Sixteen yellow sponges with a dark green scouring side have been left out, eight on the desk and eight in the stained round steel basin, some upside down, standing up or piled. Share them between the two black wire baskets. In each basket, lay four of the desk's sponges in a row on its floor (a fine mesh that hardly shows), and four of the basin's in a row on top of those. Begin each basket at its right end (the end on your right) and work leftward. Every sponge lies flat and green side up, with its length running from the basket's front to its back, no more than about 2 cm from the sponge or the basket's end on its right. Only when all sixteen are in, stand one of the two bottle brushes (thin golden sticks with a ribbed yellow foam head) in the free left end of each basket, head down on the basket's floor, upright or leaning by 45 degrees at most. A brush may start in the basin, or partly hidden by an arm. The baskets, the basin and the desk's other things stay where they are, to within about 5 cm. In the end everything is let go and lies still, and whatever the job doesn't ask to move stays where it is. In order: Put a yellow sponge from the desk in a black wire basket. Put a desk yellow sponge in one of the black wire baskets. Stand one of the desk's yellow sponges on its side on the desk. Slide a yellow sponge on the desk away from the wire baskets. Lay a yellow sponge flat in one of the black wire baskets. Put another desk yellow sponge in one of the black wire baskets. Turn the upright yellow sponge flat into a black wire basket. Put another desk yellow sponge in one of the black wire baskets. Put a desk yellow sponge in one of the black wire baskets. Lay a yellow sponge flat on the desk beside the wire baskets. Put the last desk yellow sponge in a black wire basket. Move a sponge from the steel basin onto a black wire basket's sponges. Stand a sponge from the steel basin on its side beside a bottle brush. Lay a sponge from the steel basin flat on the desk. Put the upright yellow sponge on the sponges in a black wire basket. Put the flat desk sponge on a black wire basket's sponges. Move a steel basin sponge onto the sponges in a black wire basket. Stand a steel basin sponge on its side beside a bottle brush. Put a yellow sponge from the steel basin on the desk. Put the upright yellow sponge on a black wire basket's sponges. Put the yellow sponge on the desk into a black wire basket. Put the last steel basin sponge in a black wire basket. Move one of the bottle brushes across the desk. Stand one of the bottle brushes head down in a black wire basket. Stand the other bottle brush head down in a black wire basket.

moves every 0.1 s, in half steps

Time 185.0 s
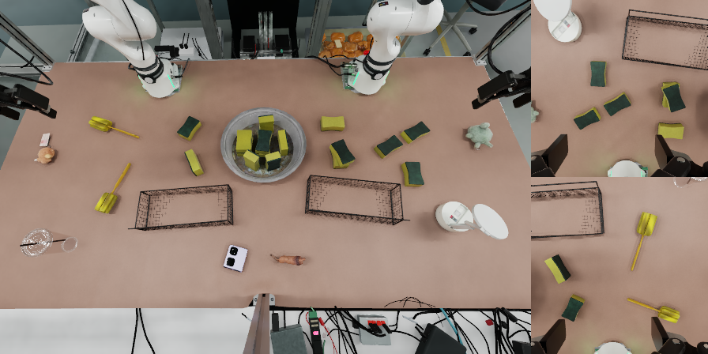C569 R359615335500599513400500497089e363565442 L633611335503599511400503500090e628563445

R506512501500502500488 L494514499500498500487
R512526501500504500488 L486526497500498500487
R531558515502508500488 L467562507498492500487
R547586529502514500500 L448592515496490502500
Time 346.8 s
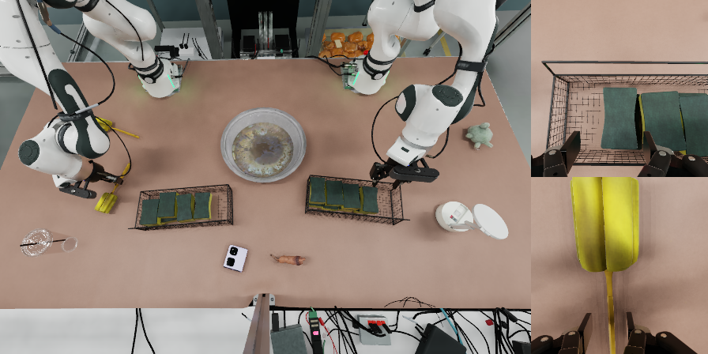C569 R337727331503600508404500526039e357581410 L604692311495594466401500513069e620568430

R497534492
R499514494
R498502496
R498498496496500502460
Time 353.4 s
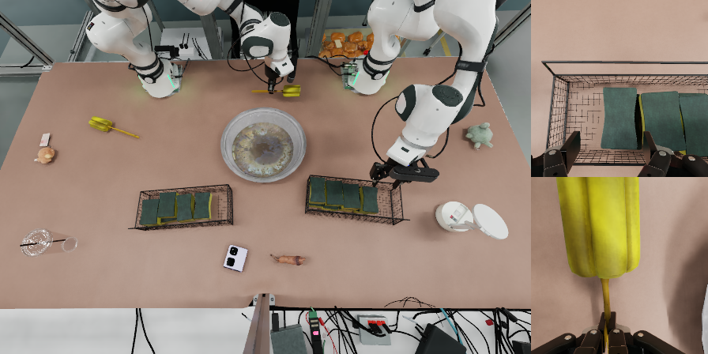C569 R506721442494600500485499401006e414586434 L604692311495594466401500513069e620568430

R508568505
R509558507
R509536507
R510518505
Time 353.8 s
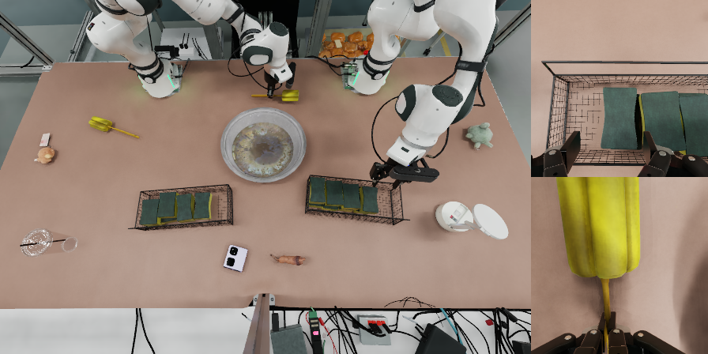C569 R505729442494600501485500401006e417589433 L604692311495594466401500513069e620568430

R510506503500500502530
R510504503500500502530
R510502503500500502530
R508502503500500502518
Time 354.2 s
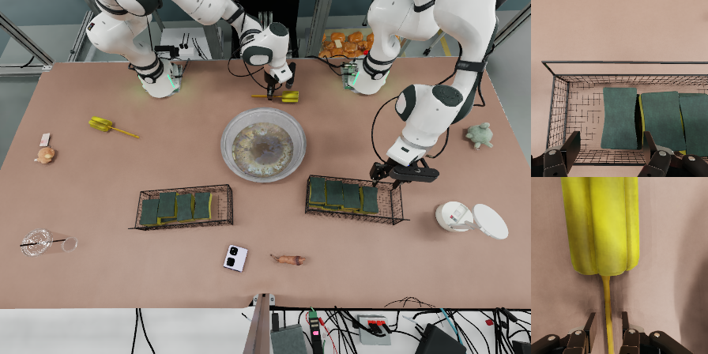C569 R505729442494600501485500401033e417589433 L604692311495594466401500513069e620568430

R508502501500502502505
R508502501
R502490502
R498480502
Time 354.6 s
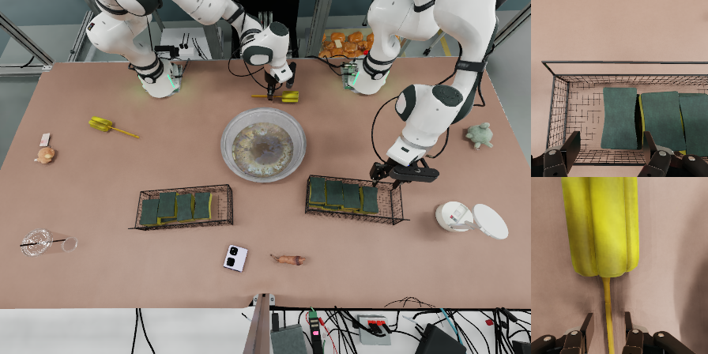C569 R506728442494600501485500401036e416589433 L604692311495594466401500513069e620568430

R489448491
R482418482501502506500
R464392456503502512500
R450378435506502519500
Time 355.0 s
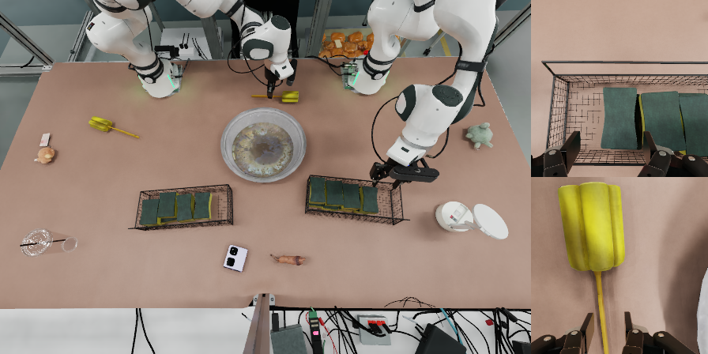C569 R504720438491600499483498402036e413585434 L604692311495594466401500513069e620568430

R431396410508502523500 L491500511502504500472
R418422401511502525500 L481500524506508499472
R405452404513504528500 L454502558514518497473
R399474411515504528500 L433500586521528496490
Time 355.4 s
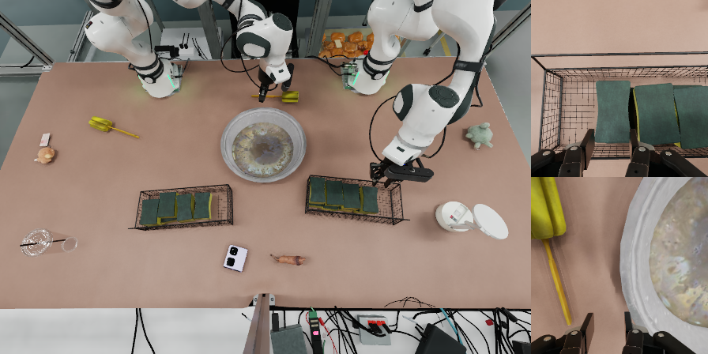C569 R493708422479598500480495402036e406580433 L601693315495595471401500517040e620567430

R392484419515504528500 L405494619525540493500
R387486424517504526500 L391492644529548491500
R379484429517504526500 L385494661531554487500
R372480435517504526500 L388496665530556485500
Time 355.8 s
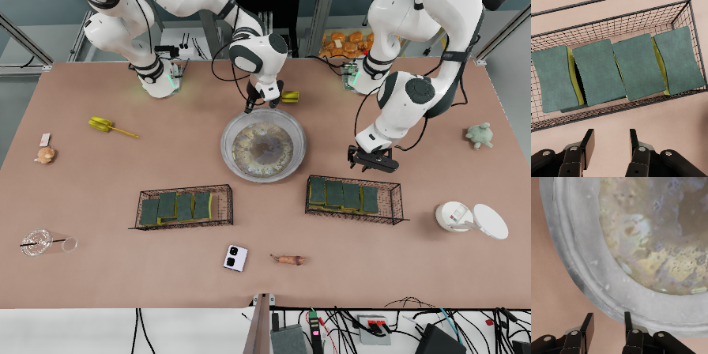C569 R476707407465593504477496403036e402580429 L582694334493599489408498538041e619566436

R361482442516504524500 L395500664528556481500
R354484449516504524500 L399506659526556479500
R342488458516504524500 L404510655525556474500
R331490461516504524500 L406514649523556472500
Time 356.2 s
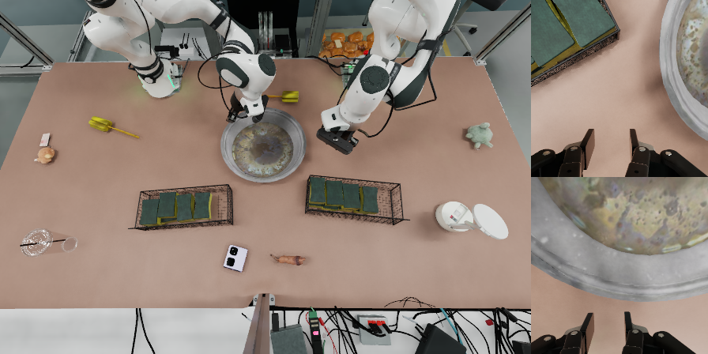C569 R456707396453587510474497404036e398579427 L563695359501600507421497562041e616565440

R323494464516504524500 L405514643521556470500
R315498465515502526500 L402516635519556468500
R304500470513502526500 L397524626518556466500
R298502473513502526500 L391536619516556463500
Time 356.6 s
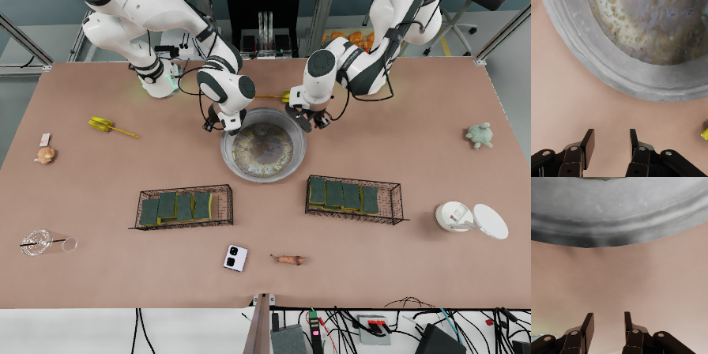C569 R430708389442579517470498405036e392576426 L546695385517597517441496581041e610566442

R289504482514502524500 L388546615512556461500
R280504487514500524500 L384552613510554461500
R271504497514500524500 L382556613506552458500
R265506502514502522500 L380558610504552458500
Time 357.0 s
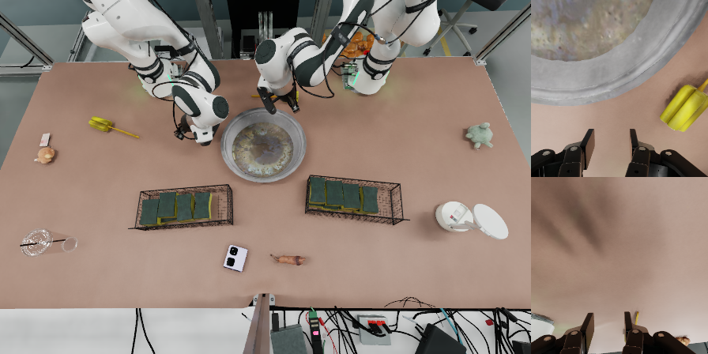C569 R397710385431569522467497406036e386575425 L529700408538591518466496594041e595572438

R264508510516502522500 L376560610500552458500
R263512514514502518500 L372562609498552458500
R289514521515502514500 L370564607496552459500
R314514525513502511500 L369568603492550461500
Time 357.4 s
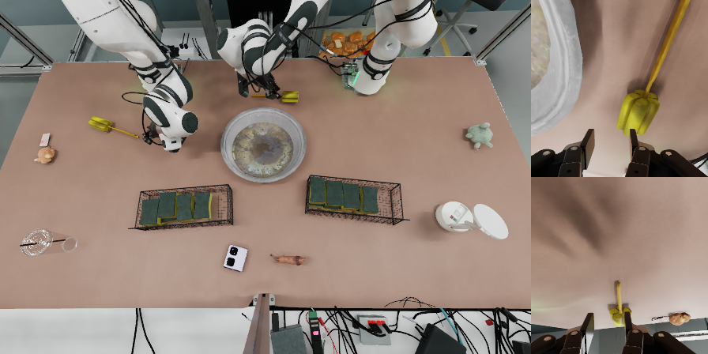C569 R363712384423558527465497406036e380574423 L513705430559581508493496600041e574586438

R367508526512500505500 L383564586490544465500
R409502525510498503500 L398560572487538471500
R454498521508496499500 L423550542488526479500
R480496516506496497500 L444540518488518485500
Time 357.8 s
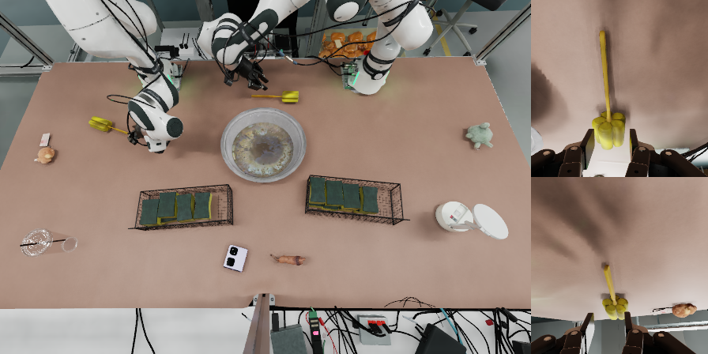C569 R348713386421554529463497407036e376574422 L500712446570571495511496599041e557606444

R493496513505496494500 L463526492489512493500
R495496512505496494500 L476518475490508497500
R495496512505496494500 L485512468490506499500
R495496512505496494500 L491510469490506499500
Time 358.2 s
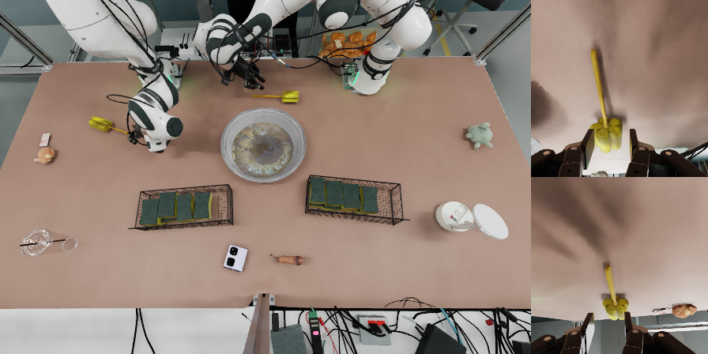C569 R348713387421554529464498407036e376574422 L497713448572570494513496599041e553612446

R495496510505496494500 L493512471490506499500
R495496506 L495516473490506499500
R496496504 L496516479492504499500
L497514488494504499500
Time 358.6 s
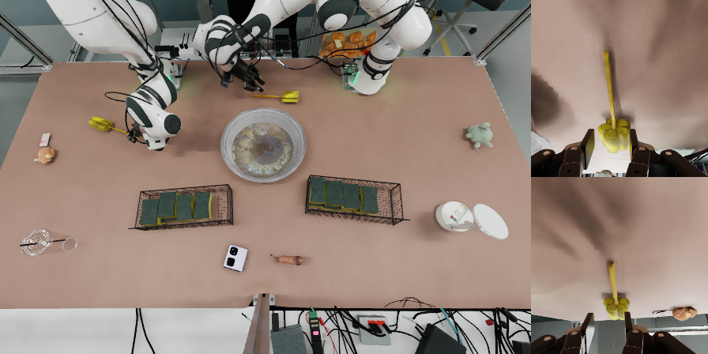C569 R347712388422556529465500406036e375572425 L497714444572569490515499599041e553613446

L498508496
L498502500
R502504498 L498496502
R504504498 L498494502
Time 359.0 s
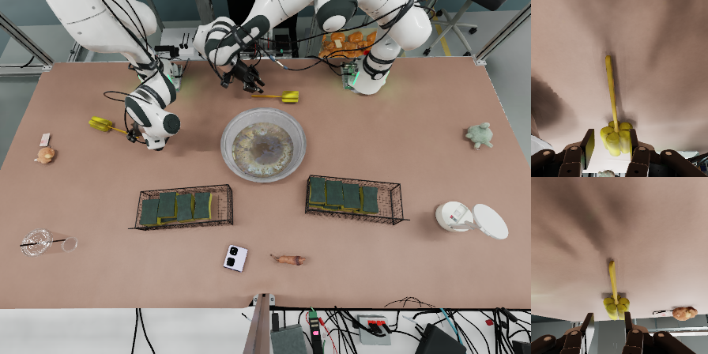C569 R347712388422556529465501406036e375572425 L497715444572569489516500599041e553614447

R502504498 L500494500
L502496498
L502498498
L504498498
L502498498
L502498498
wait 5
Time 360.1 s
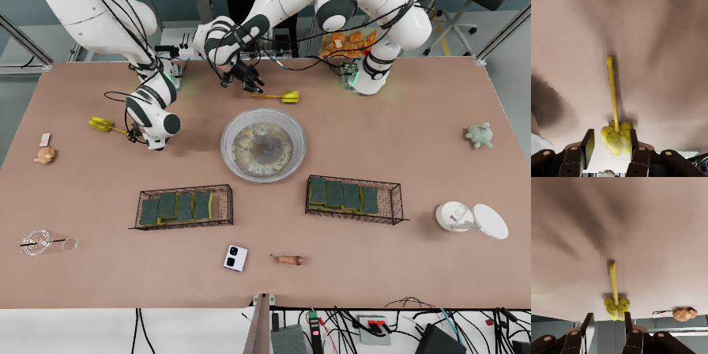C569 R347712388422556529466501406036e375572425 L496715444572569489516500599041e552614447

hold
hold
hold
hold
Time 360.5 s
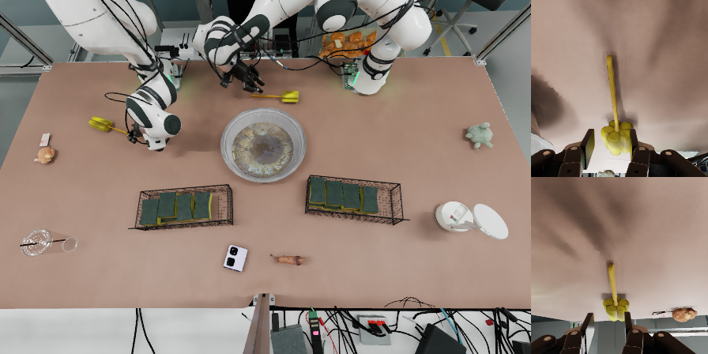C569 R348713388422556529465501406036e375573424 L496714444572569489516500599041e553614447

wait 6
R488504503 L508512499
R476512504 L513522495500496500500
R451530511 L531542493
R429546521 L545560491
R416560534 L555566492
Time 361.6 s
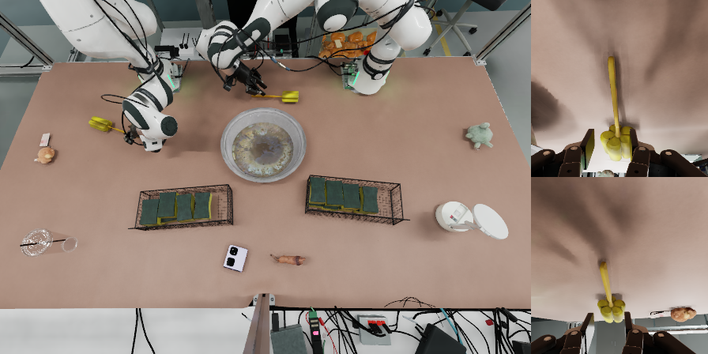C569 R341716388421555528466500406036e374574421 L500720443572568488515501599041e553614446

R411566541 L561564492
R419564542 L555550494
R428558539 L547538495
R442548532 L533524495
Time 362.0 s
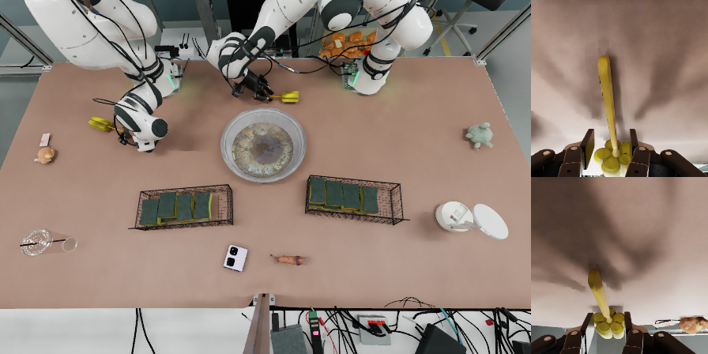C569 R328725393421555529466500406036e371577416 L509728442573567489514500599041e554611443

R453540527 L520516498
R468528521 L510510499
R478518518 L504506500
R490510515 L500504500502498504460
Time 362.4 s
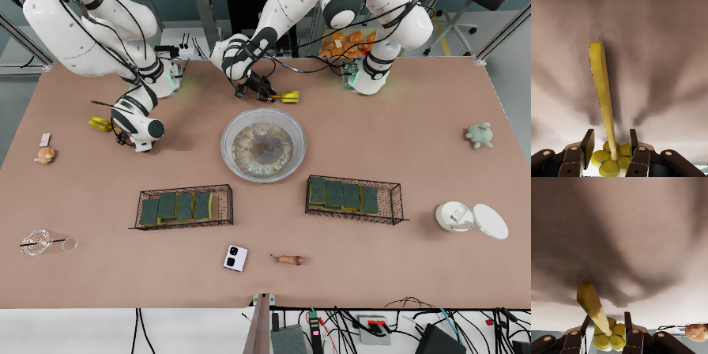C569 R323729395421554529465501406036e369579412 L511728442573567489514501599040e555609443

R497504514 L498504500502498504460
R499502512498500498464 L496504500502498504461
R499500512498498498464 L496504502504498504478
R499500512498498498465 L496504502504498504493
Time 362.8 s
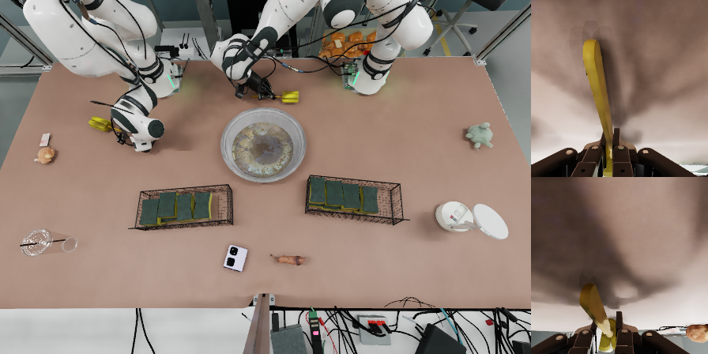C569 R323729395421554529466501406012e369579412 L512728441573567489514501599008e556609443

R501498512498500498481 L498504502504500504493
R501498512498500498494 L502492502504500504493
R501496510498500498494 L508480505
R503486514498500498494 L512446499504500504493
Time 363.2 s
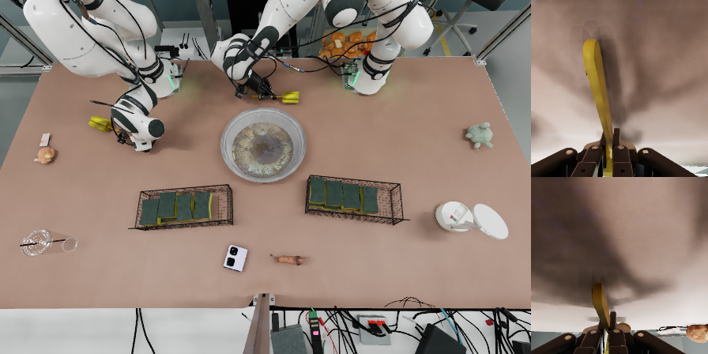C569 R323729395421555529465500406006e369579412 L512727441572568489514501599008e557606442

R506474519 L515418495503498506493
R519436508497500494494 L530378467505496515493
R531398495495498489494 L548350443506494523493
R564358466492498477494 L576336405508492535493
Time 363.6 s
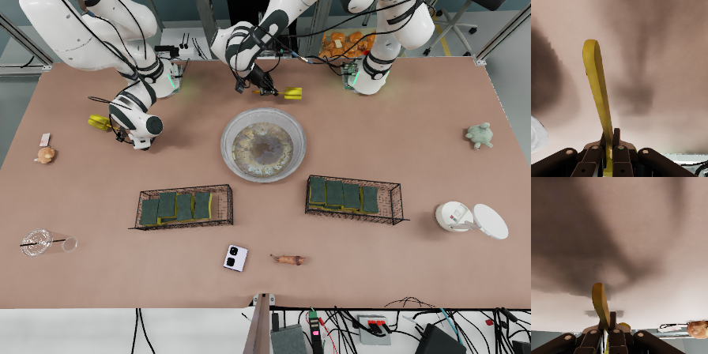C569 R325725395423557529465500406006e368575419 L514712434568573490512503599008e567594441

R592328449489496469494 L601332380512490543493
R622328430486494458494 L619356363511488549493
R639340422483494452494 L629382360509488553493
R647368419483492448494 L628420366506488555493
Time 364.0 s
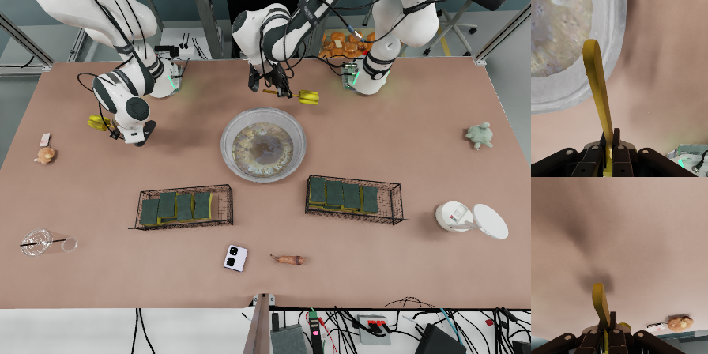C569 R341703383436573522466498406006e367565444 L529691411549587496505502600008e595571442

R650390413485494448494 L622444372504490555493
R650410407487494448494 L614460373504490555493
R655422401489494447494 L603464374504490555493
R658430396490492445494 L598464371502490555493
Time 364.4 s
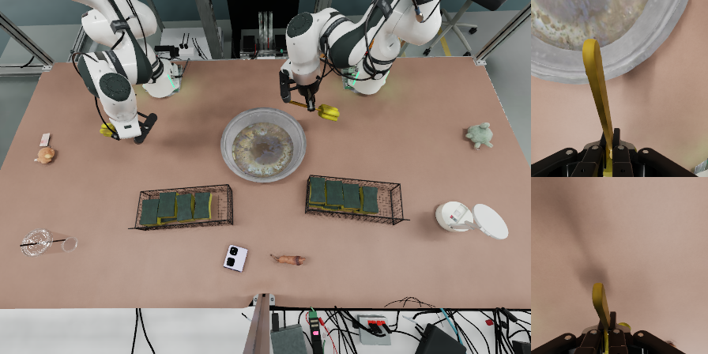C569 R362690369456589513467498406006e365563456 L548686389524597500497501600008e617563452

R660434392488492444494 L592462367500492554493
R660438390488492444494 L590462365498492556493
R660444390488492444494 L589462362496492556493
R663454386488492442494 L591464361494492556493
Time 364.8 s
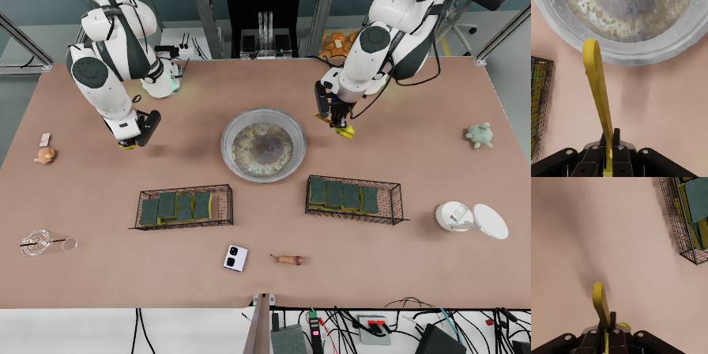C569 R384680354481598504469497405006e366563455 L565683368497600500491500600008e628562456

R663462384488490442494 L591464357494490554493
R663472380490490445494 L591466355492490554493
R663476378490490445494 L592468351491490551493
R666482376490490445494 L593472343489492551493
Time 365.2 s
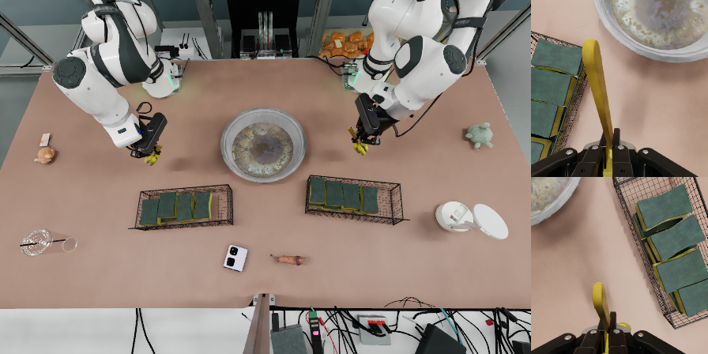C569 R406676338508600496470499405006e368564447 L583680350469595496484499599008e633562454

R666484374488490444494 L596476333489492549493
R666488374488492444494 L599484323489492547493
R666490372486492444494 L601490317489494545493
R666492374485490446494 L601492315488494543493
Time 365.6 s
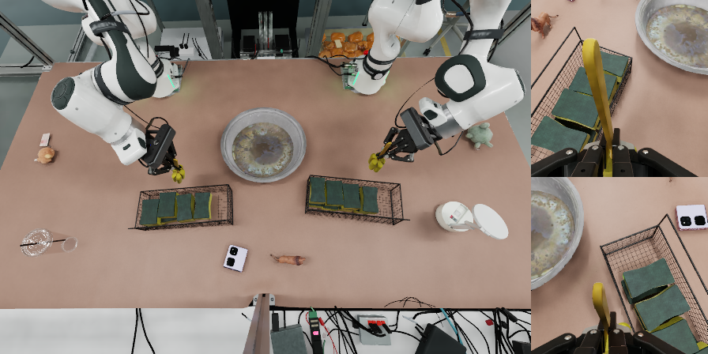C569 R427674322535593490471500404006e372568435 L600677332445582487476499597008e632564444

R668492376485490446494 L602494313486496543493
R652494387487490452494 L590498328486498537493
R637494397488492457494 L578500343487500531493
R605492418489494467494 L551502375490502521493
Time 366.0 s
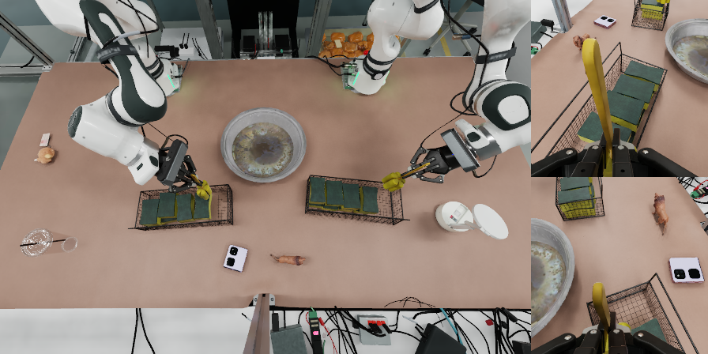C569 R446675309554583486474501403006e377574423 L616677314430569480469497595008e627569426

R579488436491494473494 L529500398490506515493
R553484455494496481494 L506496426491508509493
R537480472493496485494 L492490445491508505493
R530480481495496489494 L484488456492508503493
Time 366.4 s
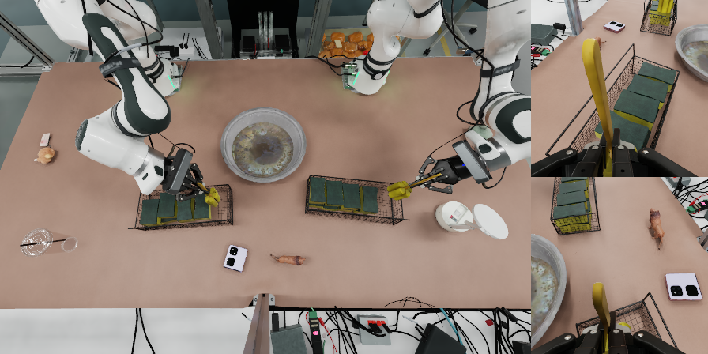C569 R451676303559580485474501403006e379577417 L620679308428566478469497595008e627573417

R528480487495496489494 L482486462492508503493
R525482489495496491494 L482486464492508503493
R525484489495496491494 L482488464492508503493
R521488490497496492494 L485490466494508501493
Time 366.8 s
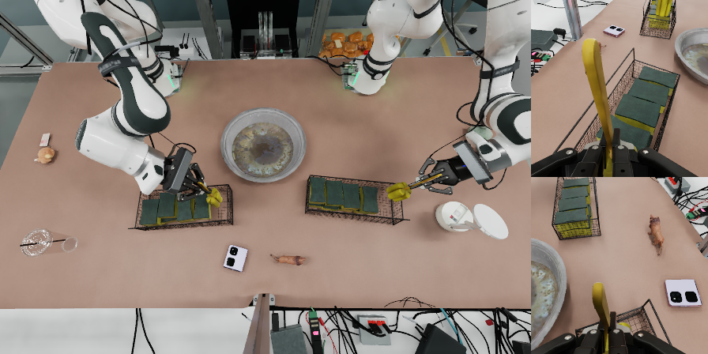C569 R453674303561578484475500403006e379577417 L619678306427564478470498595008e626574416

R513494491498498496494 L491496471496506500493
R507498495 L496498479
L499498488
L502496498
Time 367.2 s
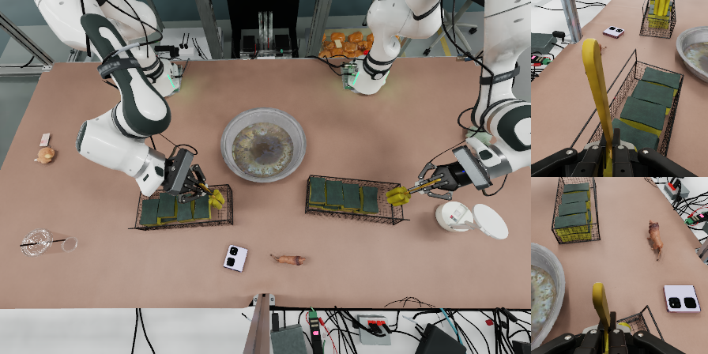C569 R454674301562577484475500403006e379578416 L618678302427565479473500596008e625576413

L502494502
L503494506
L501494506
L501494506
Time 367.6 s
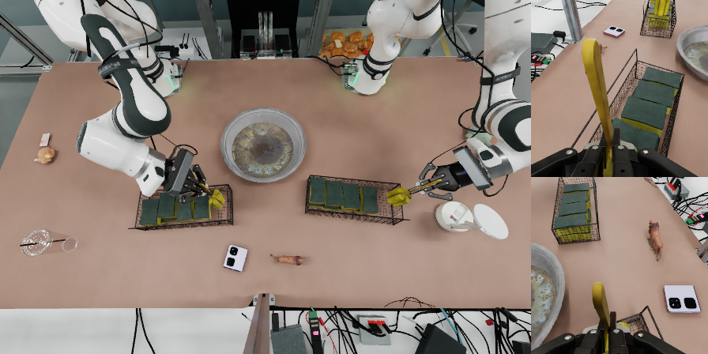C569 R454674301562577484475500403006e379578416 L618678302427565479472500596008e625576413

L499494506
L497494506
L497494506
L497494506
L497496506
L497496506
L497498506
